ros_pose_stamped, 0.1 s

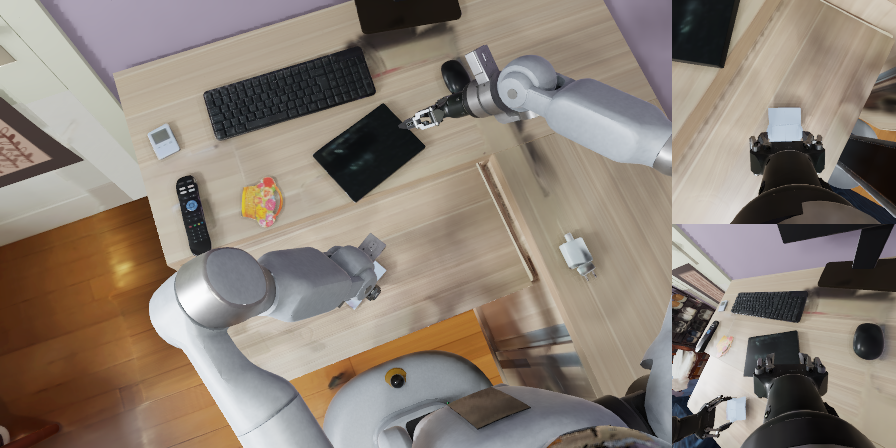R 635 -175 170, 34 49 -80, 30 -87 -40, 59. L 374 44 19, 9 -15 -98, -87 -49 0, 75. Camera 196 171 1302, 24 -10 -97, -36 -93 1
right_pose: {position: {x: 0.6351, y: -0.1754, z: 0.1699}, orientation: {x: -0.943, y: -0.109, z: -0.208, w: 0.234}}
right_gripper: {position: 0.0586}
left_pose: {position: {x: 0.3737, y: 0.0435, z: 0.0193}, orientation: {x: 0.861, y: -0.502, z: 0.076, w: 0.045}}
left_gripper: {position: 0.0750}

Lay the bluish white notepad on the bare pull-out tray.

right_pose: {position: {x: 0.6392, y: -0.1751, z: 0.1693}, orientation: {x: -0.944, y: -0.109, z: -0.204, w: 0.235}}
right_gripper: {position: 0.0579}
left_pose: {position: {x: 0.3703, y: 0.0402, z: 0.0146}, orientation: {x: 0.860, y: -0.502, z: 0.076, w: 0.045}}
left_gripper: {position: 0.0703}
